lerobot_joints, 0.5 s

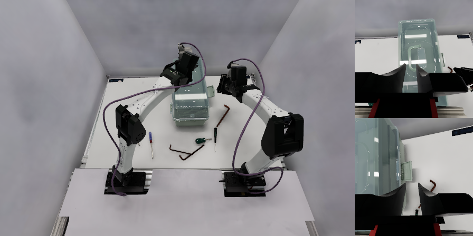R joints 10 97 74 -14 1 16, 467 -217 188, 80 12 -59, -1 -98 -20, 34. L joints -41 121 125 -38 -33 -21, 482 0 281, 87 -3 -48, -4 -100 0, 29. Camera -119 23 854, 51 2 -86, 0 -100 -2
{"right_j1.pos": 9.6, "right_j2.pos": 96.6, "right_j3.pos": 74.1, "right_j4.pos": -14.1, "right_j5.pos": 0.8, "right_j6.pos": 15.6, "right_grip.pos": 42, "left_j1.pos": -41.2, "left_j2.pos": 121.3, "left_j3.pos": 124.7, "left_j4.pos": -38.3, "left_j5.pos": -32.7, "left_j6.pos": -21.1, "left_grip.pos": 36}

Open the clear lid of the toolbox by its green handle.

{"right_j1.pos": 9.7, "right_j2.pos": 98.2, "right_j3.pos": 75.8, "right_j4.pos": -13.7, "right_j5.pos": 1.9, "right_j6.pos": 15.8, "right_grip.pos": 43, "left_j1.pos": -40.9, "left_j2.pos": 121.4, "left_j3.pos": 125.1, "left_j4.pos": -38.4, "left_j5.pos": -32.4, "left_j6.pos": -21.1, "left_grip.pos": 37}
